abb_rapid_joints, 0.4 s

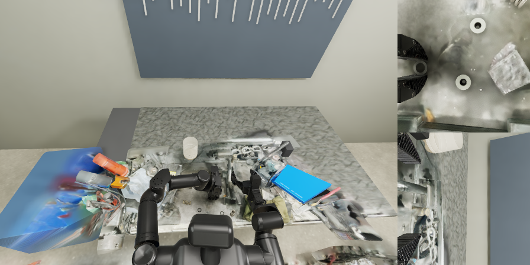R joints 1 -7 -12 -158 -21 78 0, 481 -234 226, 96 12 -27, 12 -99 -1, 105. L joints 96 169 81 -84 166 14 78, 398 -71 13, 1 0 -100, -1 -100 0, 23. Camera -96 62 1199, 67 -3 -74, -1 -100 3
T_ROB_R: MoveAbsJ [0.5,-7.2,-12.1,-158.3,-20.7,78.1,0.0], vmax, fine, tool0;
T_ROB_R: g_MoveTo 105.2;
T_ROB_L: MoveAbsJ [96.5,169.4,80.8,-84.5,166.1,14.0,77.8], vmax, fine, tool0;
T_ROB_L: g_MoveTo 23.1;

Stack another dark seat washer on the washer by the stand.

T_ROB_L: MoveAbsJ [95.1,166.7,81.9,-89.5,167.4,12.4,79.7], vmax, fine, tool0;
T_ROB_L: g_MoveTo 15.2;
